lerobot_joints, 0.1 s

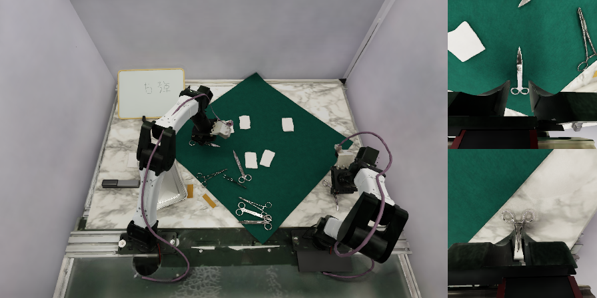R joints -30 71 33 -36 -10 -29, 182 -395 24, 33 1 -94, 2 -100 -1, 15. L joints -23 133 114 -70 19 84, 413 114 37, -11 -31 -94, -96 29 2, 47. Camera -154 41 950, 49 -1 -87, -2 -100 0
{"right_j1.pos": -30.0, "right_j2.pos": 70.6, "right_j3.pos": 33.0, "right_j4.pos": -36.0, "right_j5.pos": -10.3, "right_j6.pos": -29.4, "right_grip.pos": 17, "left_j1.pos": -22.7, "left_j2.pos": 133.3, "left_j3.pos": 114.4, "left_j4.pos": -69.6, "left_j5.pos": 19.2, "left_j6.pos": 84.4, "left_grip.pos": 53}

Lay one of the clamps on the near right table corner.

{"right_j1.pos": -30.2, "right_j2.pos": 71.1, "right_j3.pos": 32.4, "right_j4.pos": -34.9, "right_j5.pos": -10.4, "right_j6.pos": -29.7, "right_grip.pos": 38, "left_j1.pos": -22.5, "left_j2.pos": 133.1, "left_j3.pos": 112.5, "left_j4.pos": -67.6, "left_j5.pos": 19.8, "left_j6.pos": 85.1, "left_grip.pos": 54}
